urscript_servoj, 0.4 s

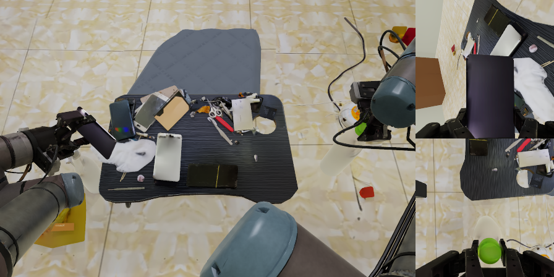R joints 52 -94 104 -100 -90 53, 438 -407 264, -1 0 -100, 100 0 -1, 35. L joints 104 -87 141 -183 -133 -48, 448 295 189, 61 -55 -57, -43 38 -82, 71. Camera 31 -25 967, 46 0 -89, 4 -100 2
servoj([0.9046, -1.6376, 1.8181, -1.7384, -1.5684, 0.9171]) # right
rq_move(154) # right
servoj([1.8168, -1.5121, 2.4666, -3.1855, -2.3252, -0.8444]) # left
rq_move(48) # left

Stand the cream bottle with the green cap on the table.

servoj([0.9573, -1.6611, 1.7696, -1.6706, -1.5668, 0.9688]) # right
rq_move(254) # right
rq_move(164) # left
